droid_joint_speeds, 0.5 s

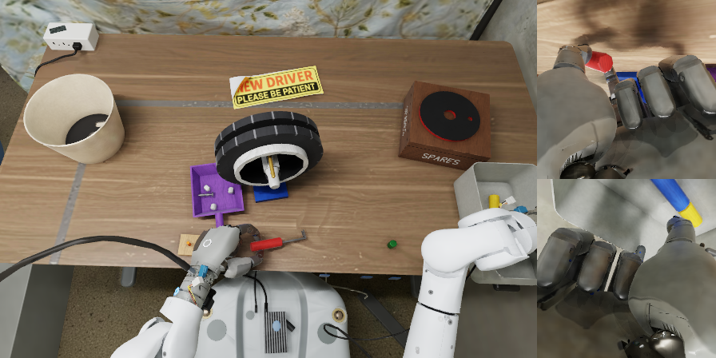R joints -63 4 12 -117 -123 -58 59, 384 -540 109, 12 -17 -98, 4 98 -17, 45, tips -40 -146 235, -37 -204 236, -9 -152 134, 12 -153 130, 32 -156 123. L joints 70 56 50 -135 20 36 29, 347 27 35, 14 -55 -82, 97 24 0, 16, tips -50 156 225, -52 184 227, -23 155 128, -2 156 126, 18 165 120. Camera 163 4 823, 41 0 -91, 0 -100 0

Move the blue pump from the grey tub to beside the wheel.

[0.41, 0.20, 0.30, 0.35, -0.25, 0.06, 0.24, 0.54, 0.000, 0.000, 0.000, 0.000, 0.000, 0.000, 0.000, 0.000, 0.000, 0.000, 0.000, 0.000, 0.000, 0.000, 0.000, 0.01, -0.02, 0.01, 0.08, 0.00, -0.06, 0.04, 0.67, -0.006, -0.011, 0.003, -0.004, 0.010, 0.003, 0.000, 0.000, 0.000, 0.000, 0.000, 0.000, 0.000, 0.000, 0.000]
